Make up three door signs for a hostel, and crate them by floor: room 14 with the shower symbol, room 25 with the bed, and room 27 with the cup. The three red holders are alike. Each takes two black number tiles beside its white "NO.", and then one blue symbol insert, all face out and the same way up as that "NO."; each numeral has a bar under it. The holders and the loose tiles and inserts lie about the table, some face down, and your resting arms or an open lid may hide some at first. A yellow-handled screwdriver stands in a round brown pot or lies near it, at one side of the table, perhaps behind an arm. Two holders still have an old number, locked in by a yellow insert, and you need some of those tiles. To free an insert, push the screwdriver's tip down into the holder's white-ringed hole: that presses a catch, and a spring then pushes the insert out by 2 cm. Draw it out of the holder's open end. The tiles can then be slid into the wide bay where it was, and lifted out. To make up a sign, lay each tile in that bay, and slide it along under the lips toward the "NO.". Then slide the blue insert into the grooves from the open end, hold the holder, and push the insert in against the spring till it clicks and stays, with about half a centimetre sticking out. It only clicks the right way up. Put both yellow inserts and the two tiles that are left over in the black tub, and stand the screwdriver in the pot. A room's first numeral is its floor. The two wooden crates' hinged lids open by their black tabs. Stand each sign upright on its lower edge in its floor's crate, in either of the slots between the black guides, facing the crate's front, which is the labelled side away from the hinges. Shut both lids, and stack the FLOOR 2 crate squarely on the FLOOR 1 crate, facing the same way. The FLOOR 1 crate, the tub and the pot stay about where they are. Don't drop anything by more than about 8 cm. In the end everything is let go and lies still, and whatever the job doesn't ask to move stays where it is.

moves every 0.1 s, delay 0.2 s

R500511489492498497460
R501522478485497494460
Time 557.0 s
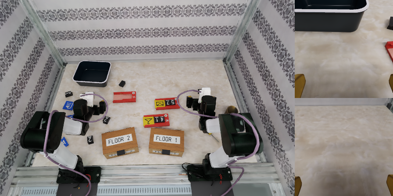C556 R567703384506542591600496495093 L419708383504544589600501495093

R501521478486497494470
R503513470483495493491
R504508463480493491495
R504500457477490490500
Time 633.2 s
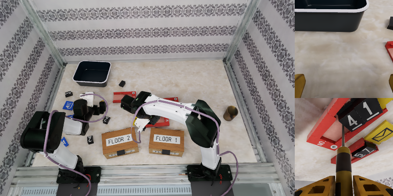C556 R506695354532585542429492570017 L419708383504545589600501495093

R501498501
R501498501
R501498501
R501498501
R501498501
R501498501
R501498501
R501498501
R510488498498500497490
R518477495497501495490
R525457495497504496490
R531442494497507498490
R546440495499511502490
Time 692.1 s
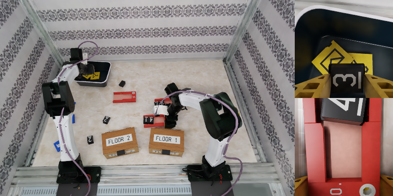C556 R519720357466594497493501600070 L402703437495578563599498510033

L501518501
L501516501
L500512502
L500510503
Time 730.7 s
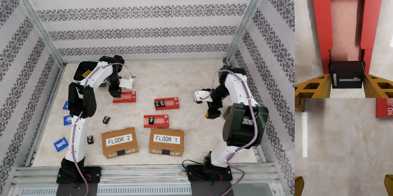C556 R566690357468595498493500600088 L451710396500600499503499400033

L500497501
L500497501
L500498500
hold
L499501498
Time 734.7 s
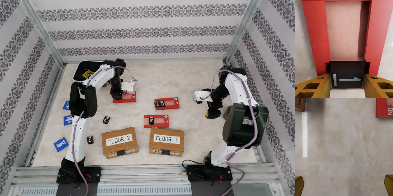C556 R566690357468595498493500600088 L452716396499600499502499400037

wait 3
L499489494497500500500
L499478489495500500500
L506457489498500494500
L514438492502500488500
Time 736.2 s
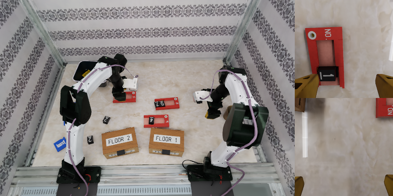C556 R566690357468595498493500600088 L465698384519598501500501400062

L540468479506502480500
L542472472505502479500
L537473476504502481500
L539474477504503480500
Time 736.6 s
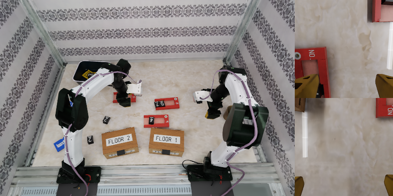C556 R566690357468595498493500600088 L474698374529596500497501400062

L541476478504503479500
L544478472503504478500
L539476478504504481500
L535482484503504482500
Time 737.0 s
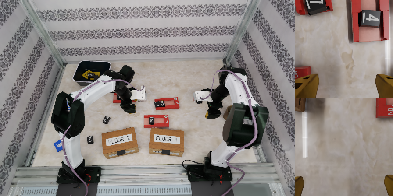C556 R566690357468595498493500600088 L481699366537593498494500400062

L530488490503503484500
L526494489501503486500
L525493489501503487500
L525490491501503487500
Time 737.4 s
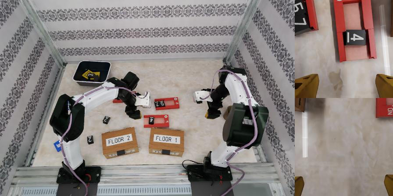C556 R566690357468595498493500600088 L488703359545589495491500400062

L521490494501503489500
L518490495501502491500
L515491496500502492500
L514494495499501494500
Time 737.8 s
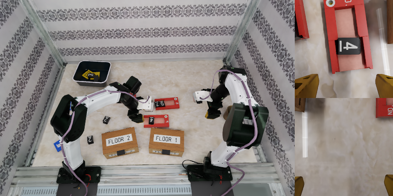C556 R566690357468595498493500600088 L491705357548588495489500401062

L513496495499501495500
L513498494499501495500
L511500494498501495500
L509498496498501496500
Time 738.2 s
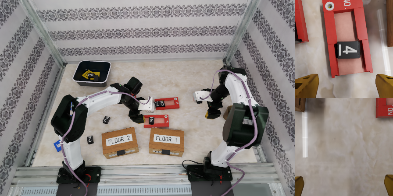C556 R566690357468595498493500600088 L493706356548588495488501401062

L509495498499501495500
L510493498500501495500
L510491499500501495500
L510491499500501495500
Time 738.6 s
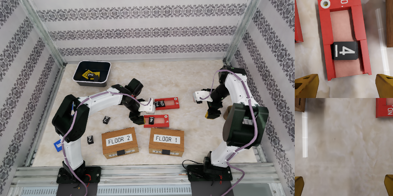C556 R566690357468595498493500600088 L493708356547588494488499401062

L509491498500501495500
L509491499500500495500
L508492499500500495500
L505493500500500496500
L503494500
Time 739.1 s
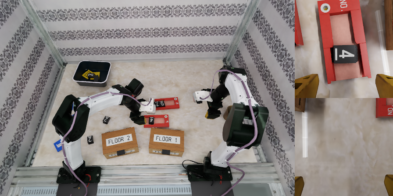C556 R566690357468595498493500600088 L494707355549587493488499401062

L501495500
L500496500
L499497501
L499497501
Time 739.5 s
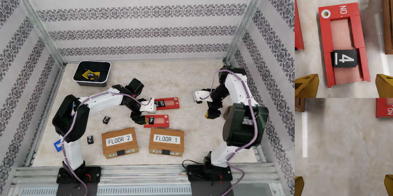C556 R566690357468595498493500600088 L495706355551586493487499401062

L499497501
L499497500
L499497501
L499497501
L499498500
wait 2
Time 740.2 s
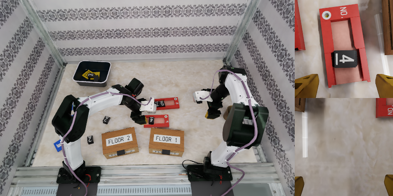C556 R566690357468595498493500600088 L495706355552585493487500401062

hold
L499502500
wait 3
L505505503501498499500
L511509507502495498500
L514514505501495498500
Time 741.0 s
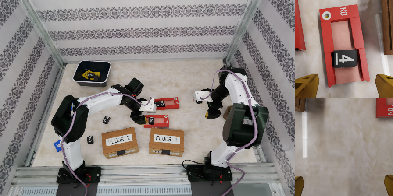C556 R566690357468595497493500600088 L495706355552585493488500401062

L515517502501496499500
L513520500
L509523500499498502500
L506522501499498503500
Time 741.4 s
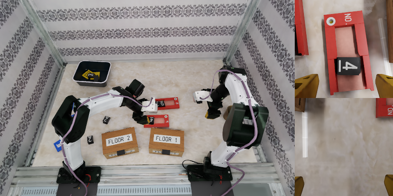C556 R566690357468595497493500600088 L499707355556583496491502400062

L504524501498498504500
L503525499498499505500
L503526498498499505500
L503527497498500505500
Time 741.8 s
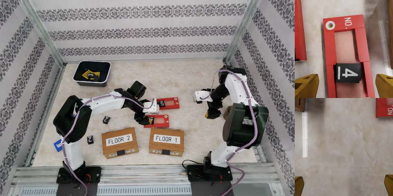C556 R566690357468595497493500600088 L500708355556583497491502400062

L502524498498499505500
L501522500499499505500
L500519501499499505500
L499518501499499505500
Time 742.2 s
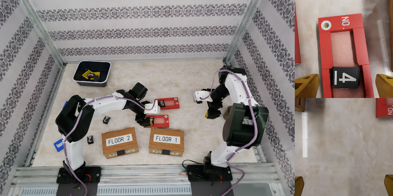C556 R566690357468595497493500600088 L501710354556583495491501400062

L499518501499499505500
L499518501499499505500
L499515501499499504500
L500507502
L501501502
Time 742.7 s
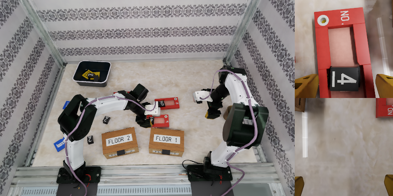C556 R566690357468595497493500600088 L501715354552585494491499400062

L502498502
L502498501
L502498501
L502498501
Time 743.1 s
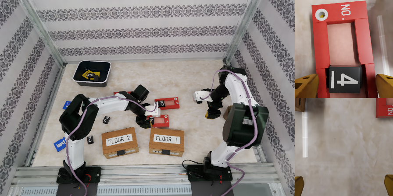C556 R566690357468595497493500600088 L501716354552585495492499400062

L501498501
L501498501
L501498501
L501498501
L501498501
L501498501501500499465
L501498501501500499465
L501498501500500499481
L501499500500500500494
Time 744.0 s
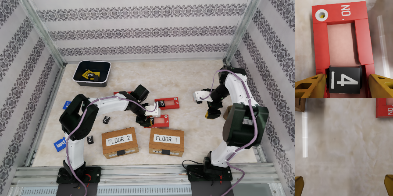C556 R566690357468595497493500600088 L501716354552585495492499400040

L501499500500500500494
L500499500500500500494
L496499501500497500504
L493500502500494500500
L492500502500494500500
L489501501500492501500
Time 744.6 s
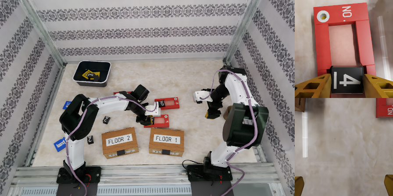C556 R566690357468595497493500600088 L501715355552585496493499400033

L486500500500491501500
L486500499501493501500
L486500499501494502500
L488496499500496502500
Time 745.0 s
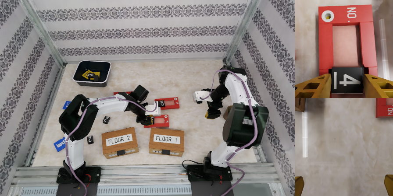C556 R566690357468595497493500600088 L501715355553584498498499400033

L489493499500497502500
L489493498500497502500
L490493498500498502500
L490493498
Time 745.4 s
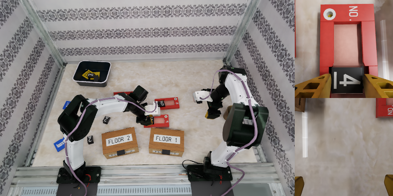C556 R566690357468595497493500600088 L501715355553585499500499400033

L490493498
L490493497
L490493497
L491494498
L492499498
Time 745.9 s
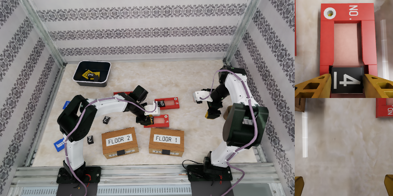C556 R566690357468595497493500600088 L500715355553585499500499400033

L493504498
L495506498
L498503499
hold
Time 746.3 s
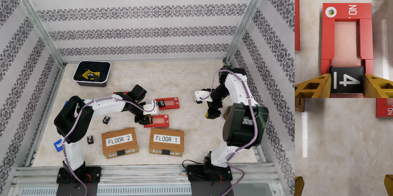C556 R566690357468595497493500600088 L498713355552585500501499400033

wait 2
L497493495498501502500
L492485490496501504500
L487465495497503504500
L485444503499505501500
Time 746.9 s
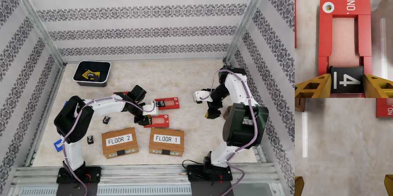C556 R566690357468595497493500600088 L497714354551586499501498400033

L481447518503505498500
L474461524504506497500
L469480522501507497500
L480491511499508498500
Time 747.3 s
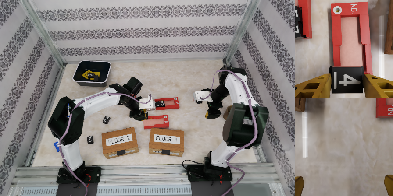C556 R566690357468595497493500600088 L491701358549587500502499400033

L484492511499508497500
L483493514499508496500
L478493520499507496500
L482497517498505497500
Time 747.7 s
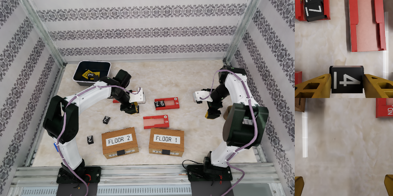C556 R566690357468595497493500600088 L480698364548588501501500400033

L482501516497506498500
L482502514496506498500
L477501519496506497500
L482500515497505497500
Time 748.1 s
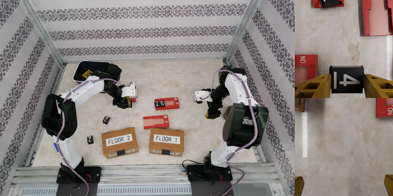C556 R566690357468595497493500600088 L471697372548588501501501400033

L481500514496505497500
L481501514496506497500
L477501519496506496500
L483502513496505496500
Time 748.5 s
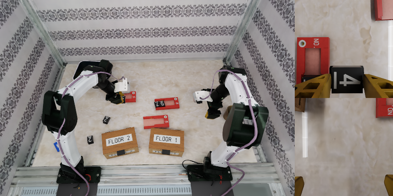C556 R566690357468595497493500600088 L461696379547588502501501400033

L483503515497504496500
L485502517497505496500
L482501525499504496500
L485503521499503496500
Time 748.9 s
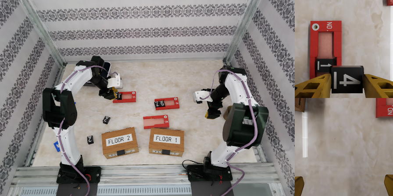C556 R566690357468595497493500600088 L452695385547588503503502400033

L487513515498502496500
L494521510497503496500
L497525511497503496500
L498524513499502495500
